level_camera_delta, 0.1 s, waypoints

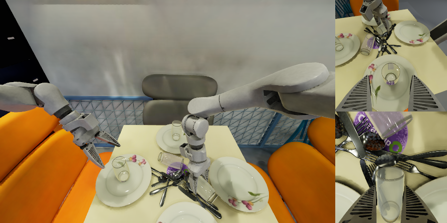R 156 661 320, 17 97 -20, 78 -1 63, 72. L -253 509 378, 56 82 -15, -27 0 -96, 107. Base. Camera 692, 0 58 81, 100 0 0

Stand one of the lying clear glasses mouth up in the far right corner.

R500485495500501501493 L500500500500499500501
